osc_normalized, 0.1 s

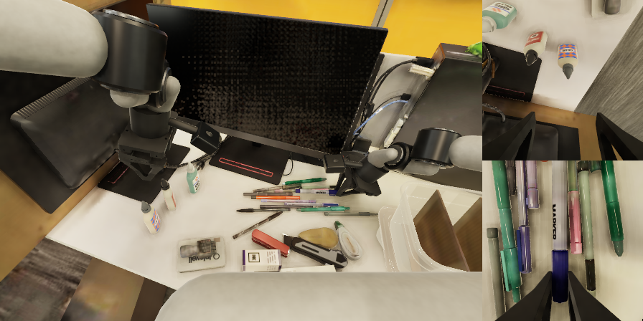R 443 -206 24, 10 35 -93, 100 -6 8, 13. L 360 224 219, 1 26 -97, -100 3 0, 55. Base. Camera 61 60 538, 69 0 -72, 0 -100 0

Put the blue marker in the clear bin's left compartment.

[-0.003, -0.005, 0.069, 0.000, 0.000, 0.000, 0.81, 0.000, 0.000, 0.000, 0.000, 0.000, 0.000, -0.24, 0.000, 0.000, 0.000]
